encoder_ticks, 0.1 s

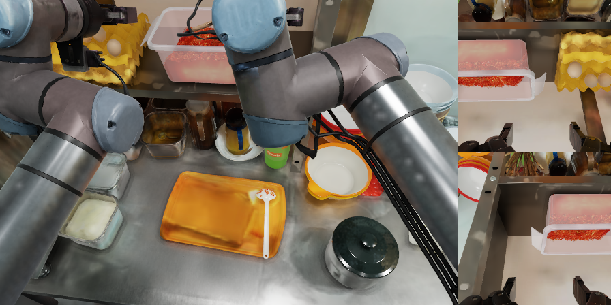R joints 116 -91 78 -133 -116 17, 562 -17 621, 86 -8 -50, 9 100 0, 70. L joints 68 -103 91 -137 -76 -8, 594 279 615, 87 -9 -49, 10 100 0, 70. Camera -16 7 957, 60 6 -80, 4 -100 -5
3362,1015,2939,536,729,2247,70,2823,875,3083,492,1185,1960,70

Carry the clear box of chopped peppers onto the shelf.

done
